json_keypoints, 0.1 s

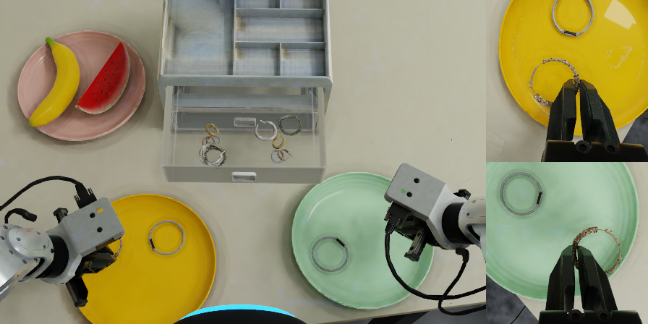R 269 -202 67, 25 44 -87, 87 -49 0, 4. L 220 181 66, 25 -43 -87, -86 -51 1, 6. Camera -1 -2 874, 41 1 -91, 2 -100 0
{"right": {"points": [239.4, -254.3, 170.8, 258.7, -196.1, 66.9, 279.7, -208.0, 67.0]}, "left": {"points": [190.8, 232.9, 170.3, 209.2, 174.7, 66.3, 231.3, 187.9, 66.0]}}

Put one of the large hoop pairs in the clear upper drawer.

{"right": {"points": [240.1, -254.7, 181.7, 260.8, -197.0, 78.1, 278.2, -206.8, 78.1]}, "left": {"points": [192.7, 232.3, 180.5, 213.5, 174.8, 76.8, 230.7, 185.1, 76.5]}}
